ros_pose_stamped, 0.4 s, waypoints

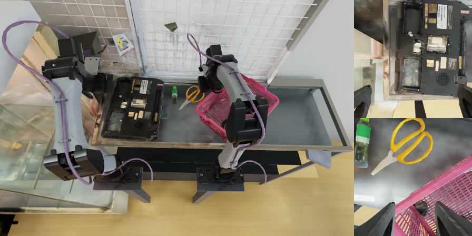R 365 -165 170, 25 9 -96, 22 -98 -4, 40. L 273 269 301, 46 -2 -89, -1 -100 1, 90. Camera -175 -19 896, 47 -1 -88, 1 -100 2
right_pose: {position: {x: 0.3646, y: -0.1651, z: 0.1700}, orientation: {x: -0.985, y: -0.105, z: -0.133, w: 0.033}}
right_gripper: {position: 0.0401}
left_pose: {position: {x: 0.2729, y: 0.2686, z: 0.3005}, orientation: {x: 0.972, y: -0.005, z: 0.237, w: 0.008}}
left_gripper: {position: 0.0896}

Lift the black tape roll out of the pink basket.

right_pose: {position: {x: 0.2746, y: -0.3048, z: 0.1922}, orientation: {x: -0.972, y: -0.218, z: -0.049, w: -0.065}}
right_gripper: {position: 0.0395}
left_pose: {position: {x: 0.2730, y: 0.2686, z: 0.3006}, orientation: {x: 0.972, y: -0.005, z: 0.237, w: 0.008}}
